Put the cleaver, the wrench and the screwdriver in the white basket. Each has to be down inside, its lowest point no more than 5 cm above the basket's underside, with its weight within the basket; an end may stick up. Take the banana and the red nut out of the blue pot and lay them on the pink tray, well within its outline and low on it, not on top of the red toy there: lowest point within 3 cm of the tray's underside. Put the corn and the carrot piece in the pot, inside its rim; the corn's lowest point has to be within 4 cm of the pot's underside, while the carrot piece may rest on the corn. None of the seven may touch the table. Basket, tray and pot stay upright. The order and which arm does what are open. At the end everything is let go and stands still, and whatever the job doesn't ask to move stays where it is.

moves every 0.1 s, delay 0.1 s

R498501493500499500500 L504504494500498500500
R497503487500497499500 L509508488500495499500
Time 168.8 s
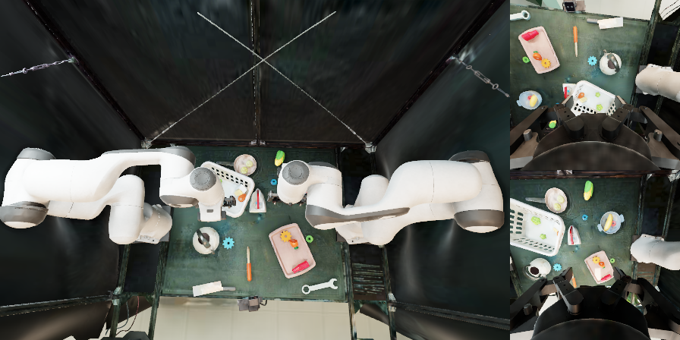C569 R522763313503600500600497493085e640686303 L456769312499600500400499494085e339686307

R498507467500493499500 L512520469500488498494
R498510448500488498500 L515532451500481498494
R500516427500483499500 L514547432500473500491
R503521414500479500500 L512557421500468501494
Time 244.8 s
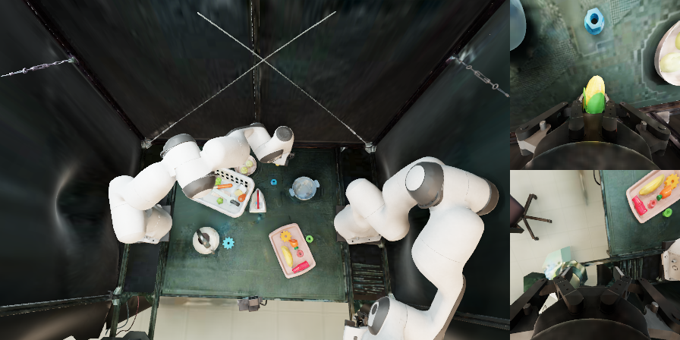C569 R581794202500600500520500598085e619679302 L525842394503599512403500526036e438716333

L508442466497480501490
L518439449497473501490
L529452432497471501490
L537468423497471502490
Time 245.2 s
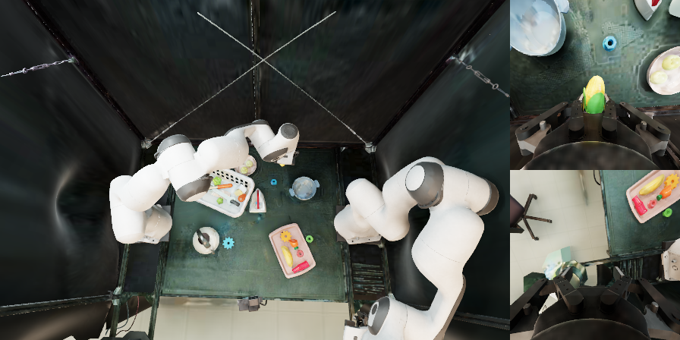C569 R581794202500600500520500598085e619679302 L531826383503600509400502506036e437711328

L542485421498474502490
L545495425499475503490
L543507438499474503490
L539515448500473503490
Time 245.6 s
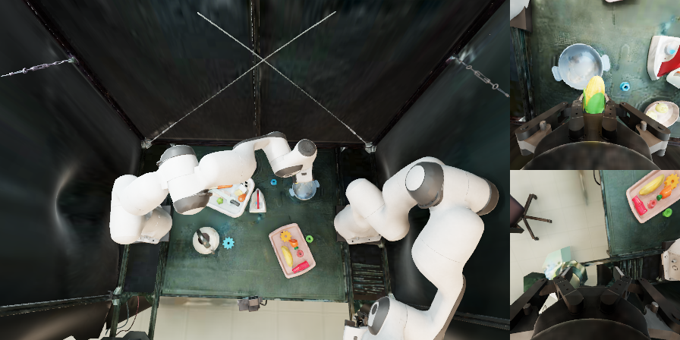C569 R581794202500600500520500598085e619679302 L543821360501600505401502486036e439711319

L526521472501479503490
L514524491501486503490
L504518503502492502490
L497509508502494502490
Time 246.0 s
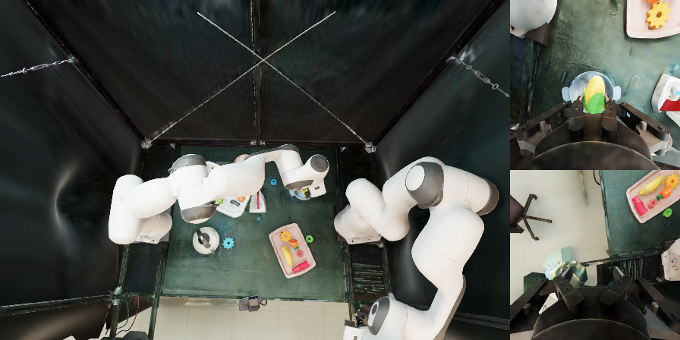C569 R581794202500600500520500598085e619679302 L550828349499600504405500469036e444719315

L497501507502495501490
L499497504501496501490
L500496502501497500490
L500497501501497501490
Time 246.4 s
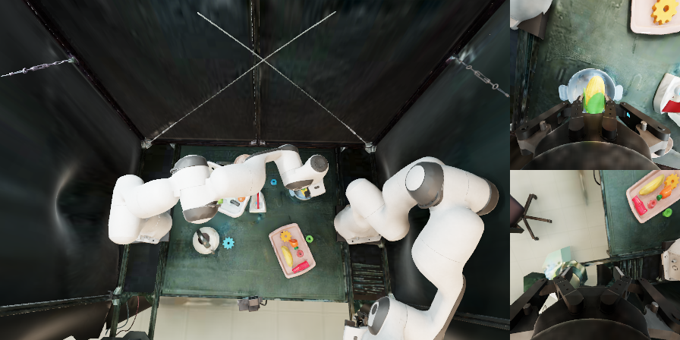C569 R581794202500600500520500598085e619679302 L550829350498600505405500468036e445720315

L499497501501497501490
L499497501501497501490
L499497501
L499498501
hold
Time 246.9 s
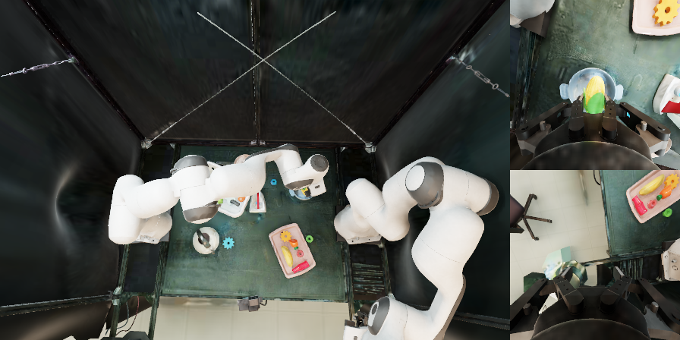C569 R581794202500600500520500598085e619679302 L550828351498600505406500465036e445720315

hold
hold
hold
hold
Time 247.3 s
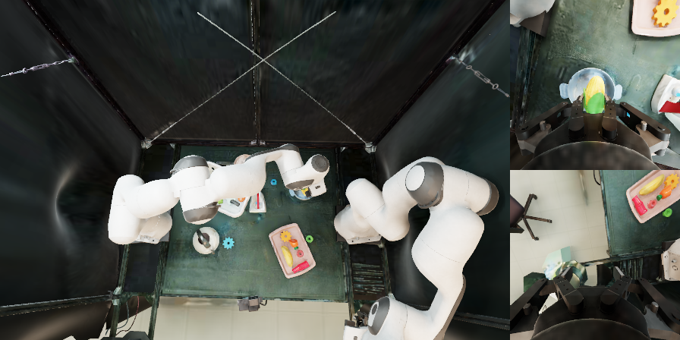C569 R581794202500600500520500598085e619679302 L549828350497600505406499465036e445720315

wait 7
L500505500
L501509500
L502517501
L503522501
L505526501
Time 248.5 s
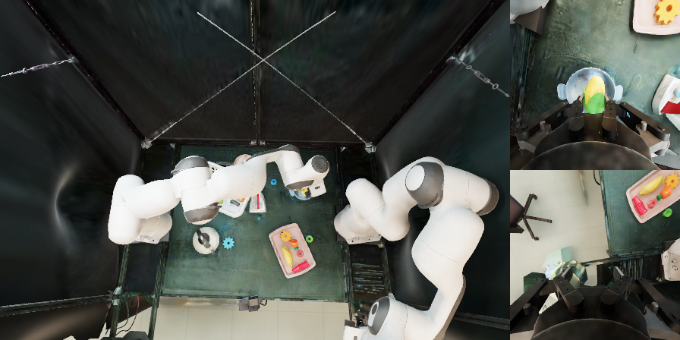C569 R581794202500600500520500598085e619679302 L549831350496600506406498465036e446722315

L507528501
L507525501
L508522501
L507514501
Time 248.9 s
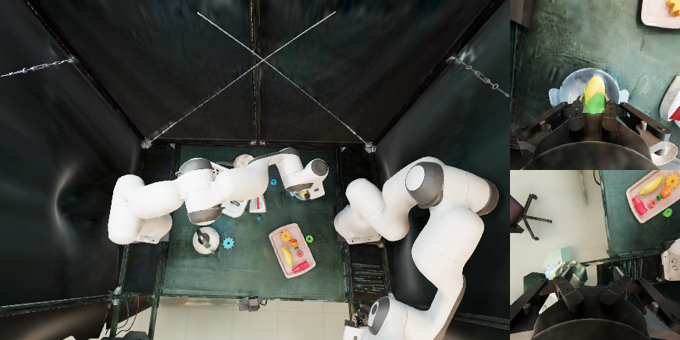C569 R581794202500600500520500598085e619679302 L549839351495600506406497465036e448726315

L507507501499500497490
L506501501499500497514
L505499501499500497512
L504499501499500497512
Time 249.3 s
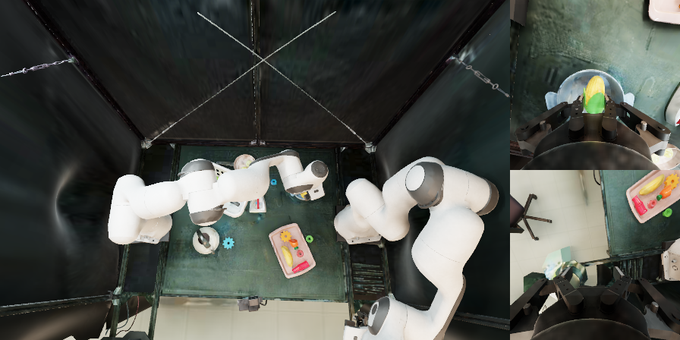C569 R581794202500600500520500598085e619679302 L550841351495600507406498465042e449728315

L504499501499500498506
L498493499
L493487498
L493466495
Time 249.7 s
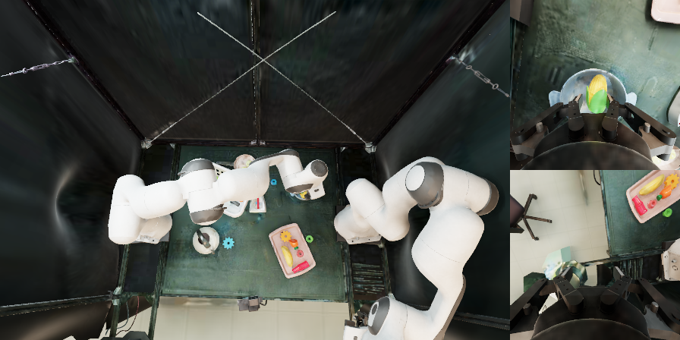C569 R581794202500600500520500598085e619679302 L551840351497600506406499465048e449727315

L493446491
L486446464498500500500
L477454438
L469471414498500502500
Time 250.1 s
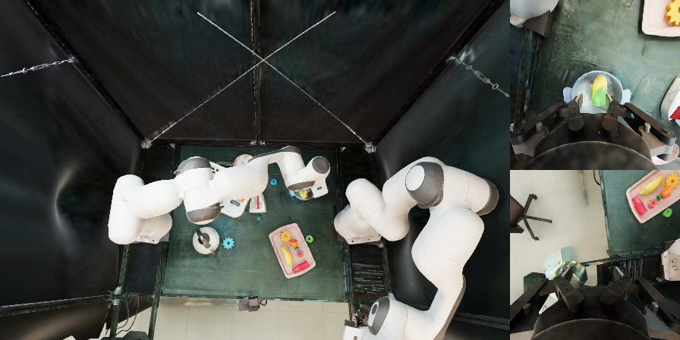C569 R581794202500600500520500598085e619679302 L553830348500600505406502465048e446723314

L463486402498500503500
L461495401
L462498406500500501500
L464499411
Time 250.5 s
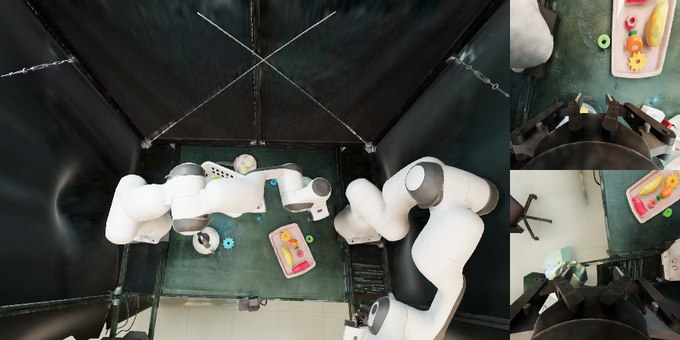C569 R581794202500600500520500598085e619679302 L548825315499600501406499465048e441713303

L466499414500500500500
L468503423
L471507432
L476513459
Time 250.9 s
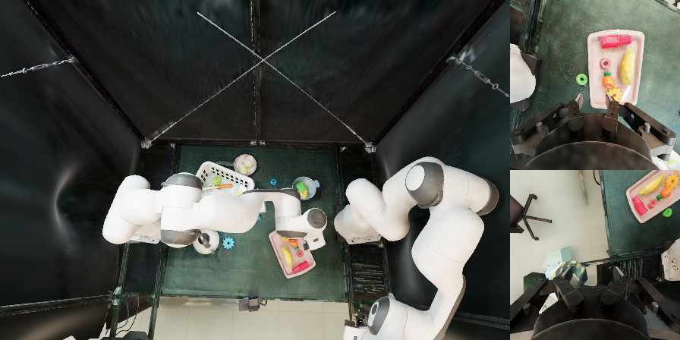C569 R581794202500600500520500598085e619679302 L544827291499600499406499465048e438710296

L481517483502500500500
L484513501
L485508510
L488504509
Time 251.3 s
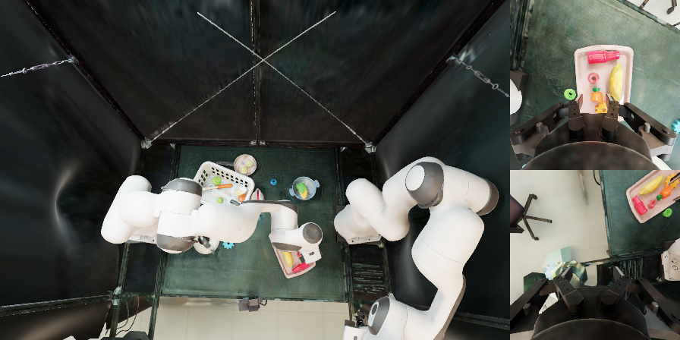C569 R581794202500600500520500598085e619679302 L540831282499600498406499465048e437710292

L489501506
L491499505
L491498504
L491498504
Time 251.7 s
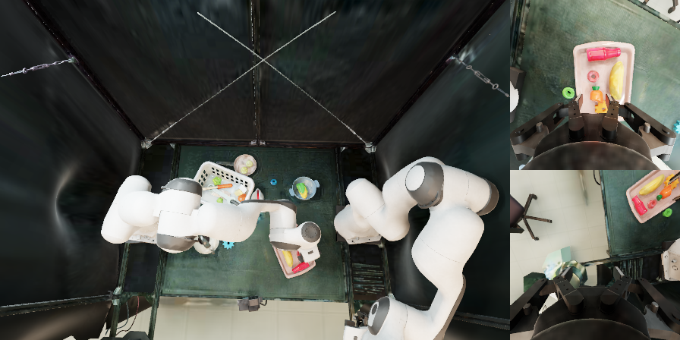C569 R581794202500600500520500598085e619679302 L539832283499600499407499465048e437710293

L491498504
L491497504
L493497502
L495496501
L497497500
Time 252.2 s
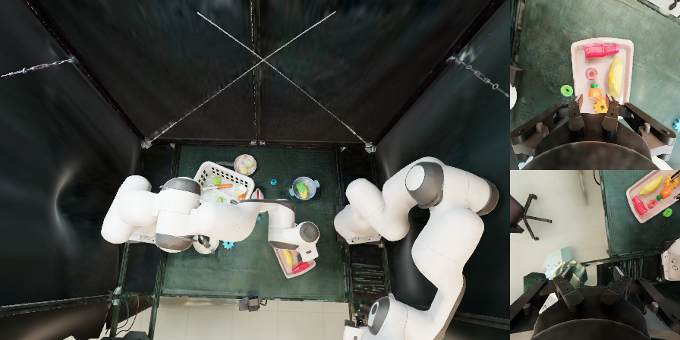C569 R581794202500600500520500598085e619679302 L537831284499600500406499465048e436709293

hold
hold
L501502499
L502502499
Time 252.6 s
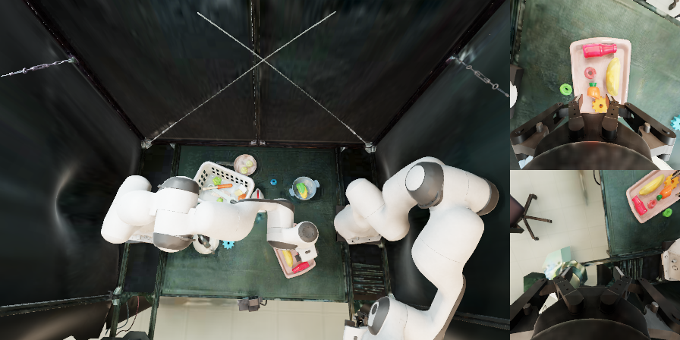C569 R581794202500600500520500598085e619679302 L537831284499600500406499465048e435708293

L502502500
L502502501
L502502501
L502502501
L502502500
L502502500
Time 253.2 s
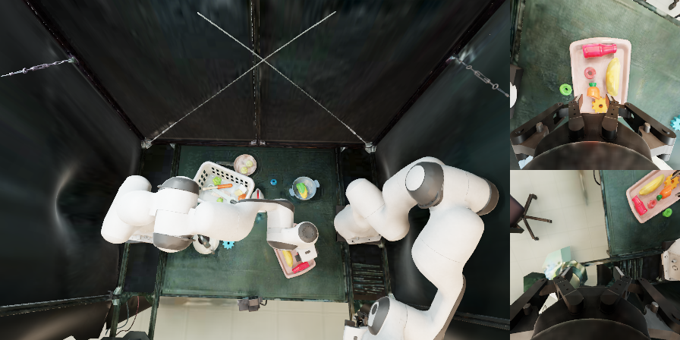C569 R581794202500600500520500598085e619679302 L537831284499600500406499465048e435708293

L502502499
L502502499
L502502500
L502501500
L502501500
L502500500
L502499499
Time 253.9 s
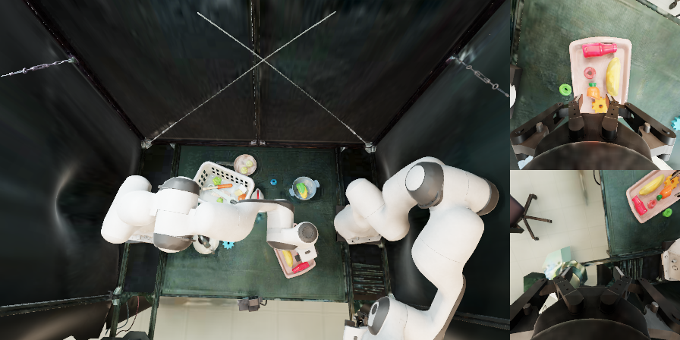C569 R581794202500600500520500598085e619679302 L537831284499600500406500465048e435708293

L502499499
hold
hold
hold
hold
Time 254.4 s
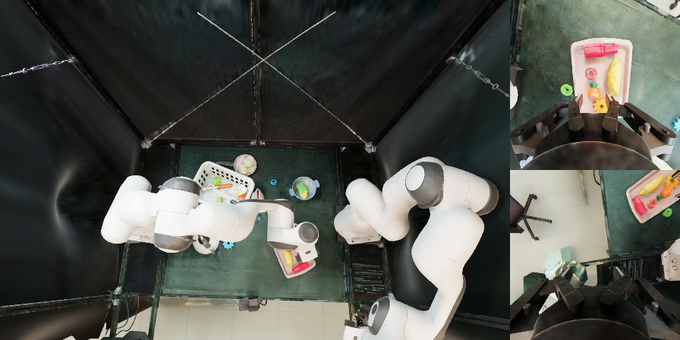C569 R581794202500600500520500598085e619679302 L537831284500600500406500465048e436709293

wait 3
L502504501497498507500
L505508501494496513500
L505516501494496512500
L507524501495497508500
L504527499496499504500
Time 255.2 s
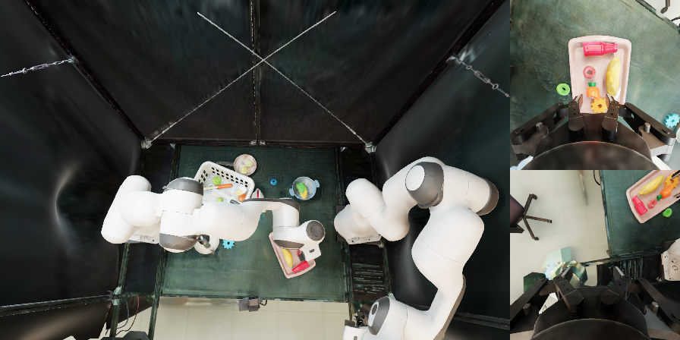C569 R581794202500600500520500598085e619679302 L537834285490600498408490462048e439712293

L500526495496500502500
L499517494496501501500
L500510495496501500500
L502503496496500499500
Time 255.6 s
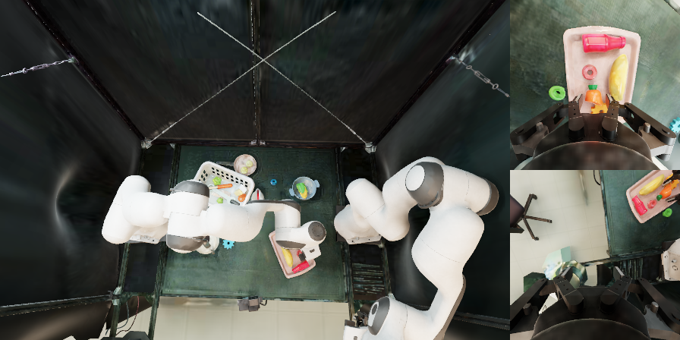C569 R581794202500600500520500598085e619679302 L536841285487599498408488462048e442717293

L503500497496500499500
L504499497496500499500
L503499498496500499500
L503499498496500499500
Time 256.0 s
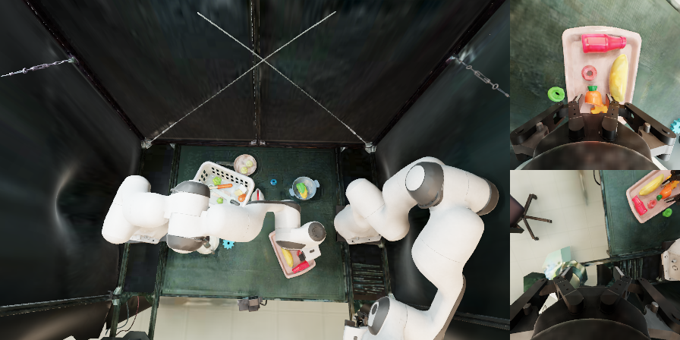C569 R581794202500600500520500598085e619679302 L537841285488599498408488462048e442717293

L502500498496500499500
L502500498497501499460
L501499499498501500460
L500499499499501500460
